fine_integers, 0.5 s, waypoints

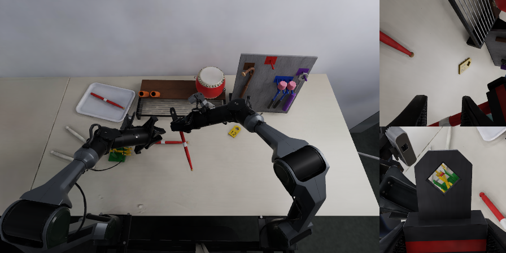R 337 63 204, -4 91 -41, 69 -28 -67, 56. L 312 131 172, 40 -64 -66, 46 -48 75, 25. Camera 0 0 850, 45 3 -89, 2 -100 -2
33660,6326,20446,-18699,-7795,-4557,5571,31225,13092,17150,21634,7785,2250,2499

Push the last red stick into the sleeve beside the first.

34384,6073,20031,-18924,-7717,-4822,1409,32829,15972,12471,21932,14127,-57,3202
